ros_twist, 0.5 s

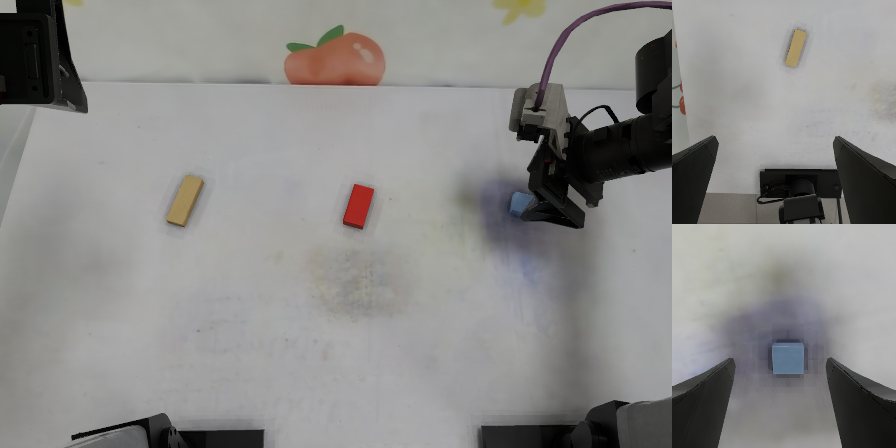R 317 -212 62, 16 58 -80, 95 -30 -2, 69. L 276 277 326, 50 1 -86, -1 -100 -1, 87. Camera 59 48 614, 36 -1 -93, -1 -100 1

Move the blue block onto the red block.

right_twist: {linear: {x: -0.004, y: -0.018, z: -0.022}, angular: {x: 0.00, y: 0.01, z: 0.01}}
right_gripper: {position: 0.069}
left_twist: {linear: {x: 0.000, y: 0.000, z: 0.000}, angular: {x: 0.00, y: 0.00, z: 0.00}}
left_gripper: {position: 0.087}
